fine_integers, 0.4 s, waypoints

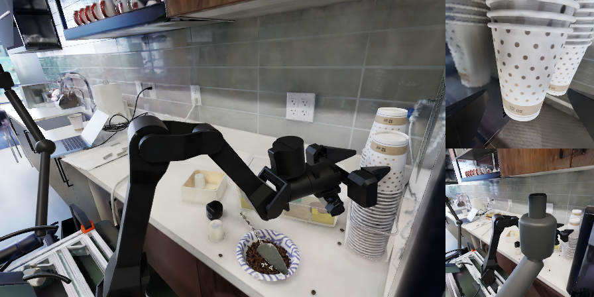R 467 -261 259, 79 -59 17, 60 80 -3, 85. Camera -52 -325 493, 68 62 -40, 66 -75 -6
46697,-26102,25852,4266,13616,-5557,8524

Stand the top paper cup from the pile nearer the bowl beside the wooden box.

50436,-29167,25921,4301,13595,-5609,8600
